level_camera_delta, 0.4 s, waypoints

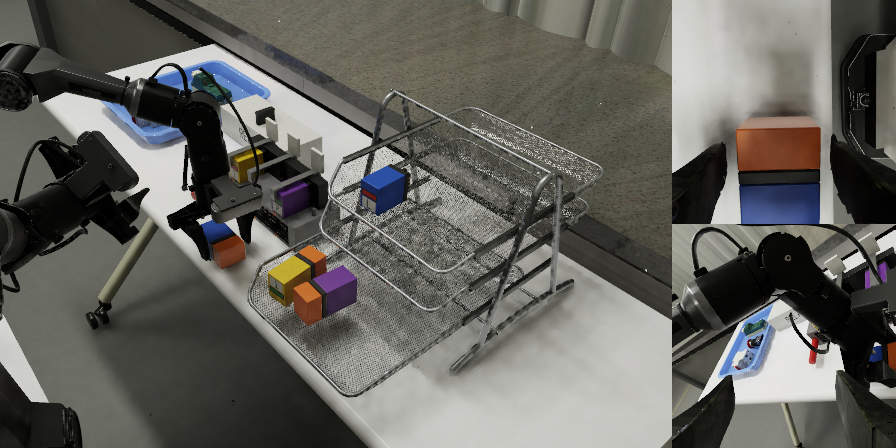R -282 486 747, 31 23 92, 64 66 -39, 63. L -176 677 830, 11 98 -16, -80 0 -60, 69. Camera 704, 0 61 79, 100 -1 0

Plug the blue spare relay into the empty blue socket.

R503512501497502499501 L501502502502501500460
